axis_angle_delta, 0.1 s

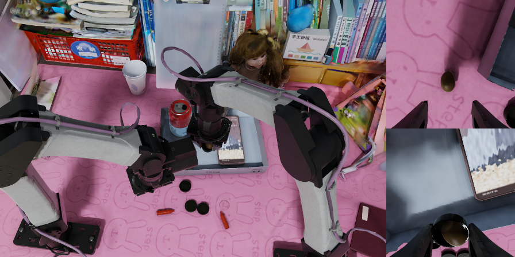R 269 -28 83, 0 1 -100, -16 -99 -1, 31. L 160 109 52, 26 15 -95, 50 -87 0, 39. Camera -213 -49 834, 58 7 -81, 12 -99 0

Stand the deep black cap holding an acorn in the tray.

right position: 0.3 0.5 -2.0; rotation: -0.12 0.12 -0.99 4.6; gripper: 2.1
left position: 0.0 0.1 0.1; rotation: 0.74 -0.58 -0.34 0.5; gripper: 3.8
